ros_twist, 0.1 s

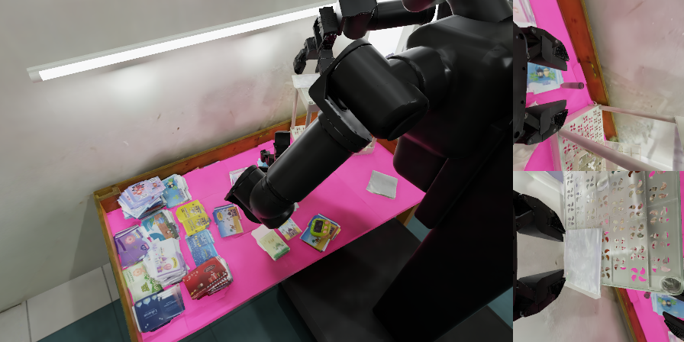R 571 -122 306, 42 -17 -89, 38 93 0, 52. L 466 73 73, 78 -45 -44, -50 -86 0, 56. Camera -261 588 919, 59 -34 -73, -50 -86 0

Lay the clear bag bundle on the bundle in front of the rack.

right_twist: {linear: {x: 0.037, y: -0.023, z: -0.006}, angular: {x: -0.05, y: -0.04, z: -0.08}}
right_gripper: {position: 0.051}
left_twist: {linear: {x: 0.000, y: 0.000, z: 0.000}, angular: {x: 0.00, y: 0.00, z: 0.00}}
left_gripper: {position: 0.055}
